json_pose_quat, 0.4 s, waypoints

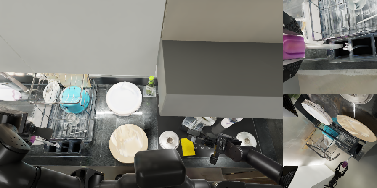R 294 -211 215, 31 95 -8, -52 24 82, 98. L 265 630 249, 0 28 -96, -99 14 4, 53. Camera 36 54 1279, 43 -1 -90, -1 -100 1
{"right": {"position": [0.294, -0.211, 0.215], "rotation": [0.302, -0.105, 0.728, 0.607], "gripper": 0.098}, "left": {"position": [0.265, 0.630, 0.249], "rotation": [0.091, -0.648, 0.748, 0.108], "gripper": 0.053}}

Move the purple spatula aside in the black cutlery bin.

{"right": {"position": [0.294, -0.212, 0.215]}, "left": {"position": [0.262, 0.622, 0.216], "rotation": [0.087, -0.646, 0.750, 0.108], "gripper": 0.012}}
